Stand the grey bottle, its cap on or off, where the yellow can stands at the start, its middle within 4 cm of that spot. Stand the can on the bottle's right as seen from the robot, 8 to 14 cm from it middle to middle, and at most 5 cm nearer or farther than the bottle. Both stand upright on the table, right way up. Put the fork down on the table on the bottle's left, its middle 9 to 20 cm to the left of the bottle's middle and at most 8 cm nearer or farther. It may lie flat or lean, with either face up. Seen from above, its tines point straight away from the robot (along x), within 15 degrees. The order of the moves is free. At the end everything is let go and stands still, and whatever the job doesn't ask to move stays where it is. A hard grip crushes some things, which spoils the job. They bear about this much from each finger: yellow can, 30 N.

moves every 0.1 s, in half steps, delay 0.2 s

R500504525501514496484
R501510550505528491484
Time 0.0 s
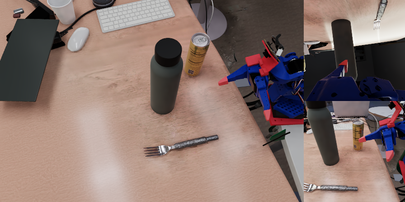C563 R542620316406534491495512599116

R504514563506534487473
R505518566506534485482
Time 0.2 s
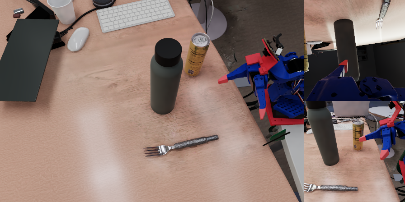C563 R541620321407535499504512599102

R506514568505534489479
R509510567505534491488
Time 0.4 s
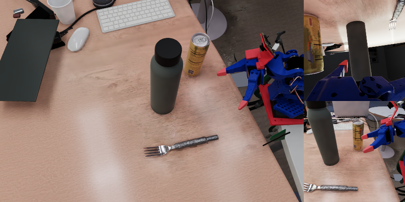C563 R542623328410541511517510598086

R512510561505530491490
R513508551505526491495
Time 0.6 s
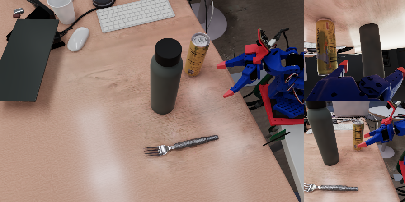C563 R543624335413544523530508595076

R509506542504520495500
R506502524503512497500
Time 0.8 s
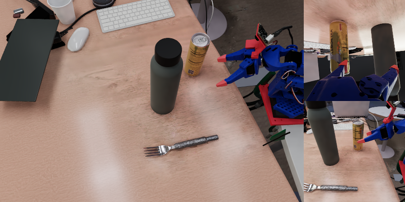C563 R544625341418546534541505591072

R505504520503510497500
R506504522503510497500
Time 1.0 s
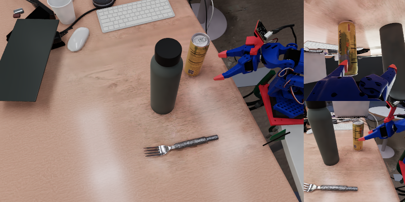C563 R545625343419546537544505590072

R506504522503510497500
R505502518501508496500
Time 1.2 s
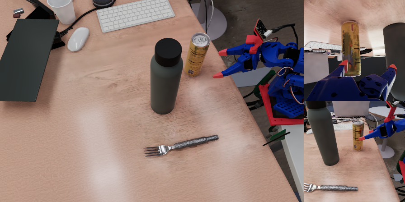C563 R545625345421547540547503588072

R504502516501508496500
R504502516502506499500
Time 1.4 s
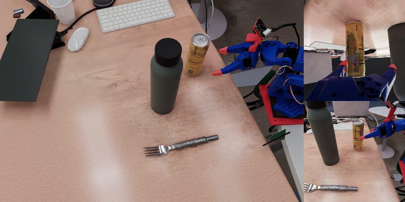C563 R546626347423548543550503587072

R505502514502506499500
R505502514501506498500
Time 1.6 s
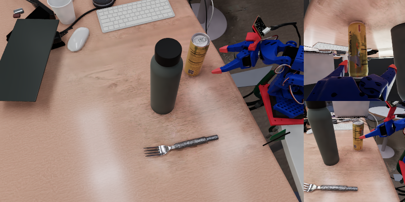C563 R546626348424547545552502586072

R504502507
hold
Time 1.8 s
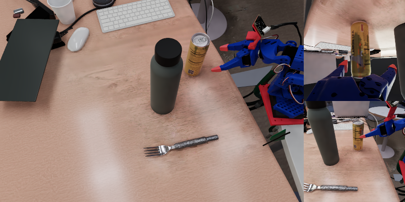C563 R547626350425548546554502584072

hold
hold
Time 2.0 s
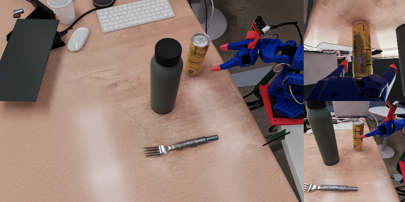C563 R547626350426548547554502584072

R483500510
R466498518501498498500
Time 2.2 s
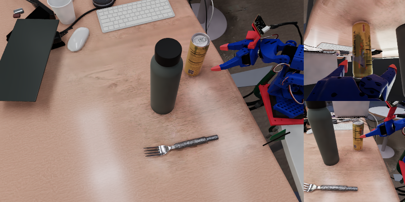C563 R546626350426548547554502584072

R456496523501496498500
R450494524
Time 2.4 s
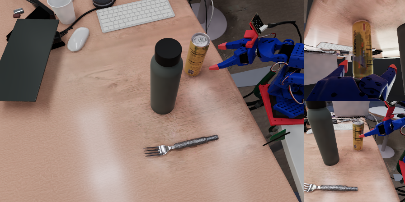C563 R544626352426549546554502584072

R456494517501496502500
R462494510501494502500
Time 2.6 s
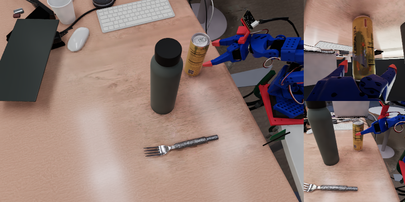C563 R539626355426549546554501584072

R468498504500494500495
R473496501501494502495
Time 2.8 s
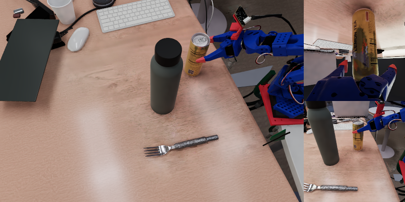C563 R536625357426549546553501585072

R484498498502496501472
R493500496500498500475
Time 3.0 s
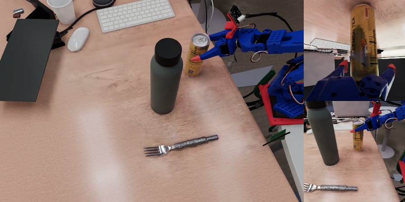C563 R533625357425548545552501585068

R497500497500498500484
R499502498500498500491
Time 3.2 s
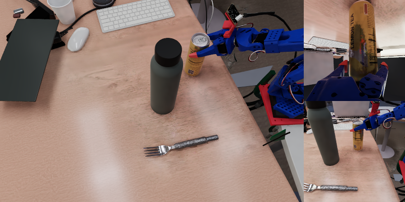C563 R532625357425548545552501586052

R499502496500498500491
R499502496499498498491
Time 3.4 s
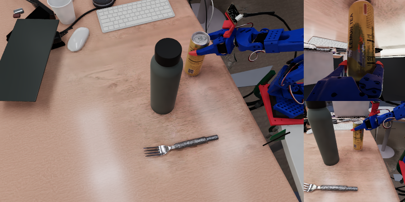C563 R532625357425548545552501586052

R499492498
R499482498
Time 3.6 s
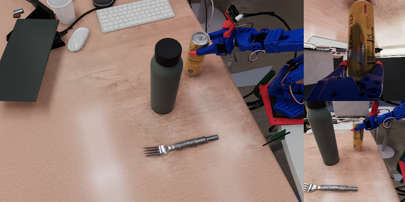C563 R532625357424548545551501586051

R498468499
R500456500
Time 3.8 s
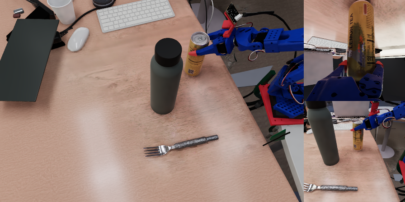C563 R532625357425550544551501586051

R498466499503500505490
R498486499
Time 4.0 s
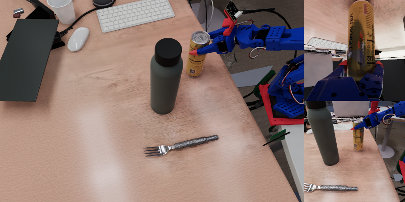C563 R532621357426551543551501586051

R500494500
R500496500
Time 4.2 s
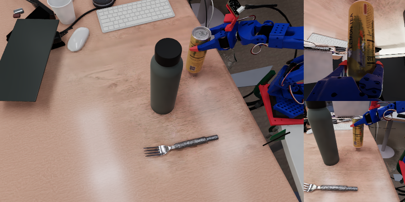C563 R532620357425550543551501586051

R500496500
R500496500
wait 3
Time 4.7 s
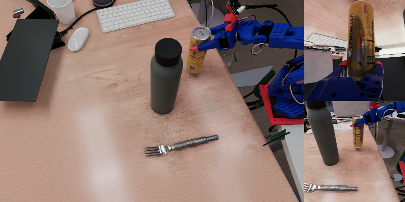C563 R532620357425550544551501586051

hold
R504494530502510501490
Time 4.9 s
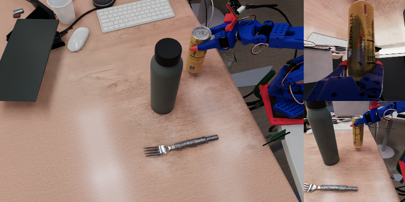C563 R532619357425550544551501586051

R509490560500522500490
R508490562500522500490
R508496562499520498490
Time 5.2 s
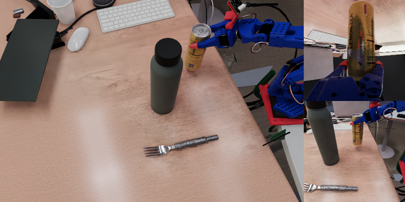C563 R532617362426547549555501583051

R508498569498522499490
R511498575500524500490
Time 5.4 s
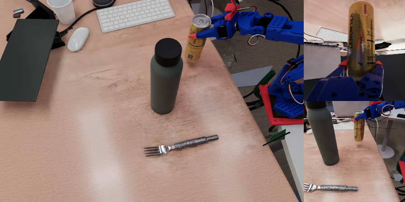C563 R532616367430547553561501579051

R508500546500514500490
R507506541498512499490
